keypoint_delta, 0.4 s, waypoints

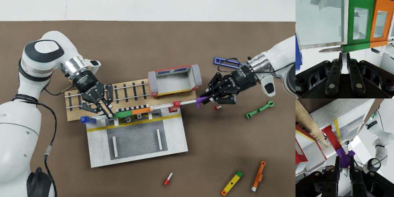R 208 700 108, -80 44 -41, 14 -52 -84, 18. L -118 682 50, 62 0 -79, 79 2 62, 12. Camera 873, 1 99 15, 100 -1 0

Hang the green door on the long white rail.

R494499498504492486499511516 L500498502490500493509501507
